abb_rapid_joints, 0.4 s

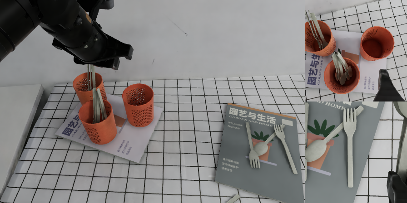R joints -25 82 -51 10 46 -27, 290 -388 125, 32 -1 -95, -4 -100 0, 9. L joints -30 92 -100 7 70 -13, 371 126 300, 52 -15 -84, -27 -96 0, 26. Camera 2 24 580, 67 3 -74, 0 -100 -4
T_ROB_R: MoveAbsJ [-25.0,82.0,-50.7,10.2,45.9,-26.9], vmax, fine, tool0;
T_ROB_R: g_MoveTo 8.8;
T_ROB_L: MoveAbsJ [-30.0,92.1,-99.5,7.1,69.6,-13.3], vmax, fine, tool0;
T_ROB_L: g_MoveTo 26.2;

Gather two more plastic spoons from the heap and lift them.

T_ROB_R: MoveAbsJ [-12.3,93.4,-55.4,2.4,49.3,-9.7], vmax, fine, tool0;
T_ROB_R: g_MoveTo 0.0;
T_ROB_L: g_MoveTo 27.4;
